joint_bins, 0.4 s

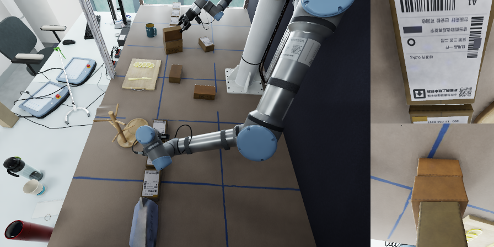R joints 38 -97 111 -33 85 224, 500 -378 179, 65 28 -71, -40 92 0, 77. L joints -69 -108 -55 -161 -153 -146, 574 569 79, -1 -49 -87, 100 -1 0, 87. Camera 408 1111 1003, 1 -57 -82, -100 -3 1

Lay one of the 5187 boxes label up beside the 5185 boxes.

129 129 127 128 129 128 100 128 128 128 128 128 128 255
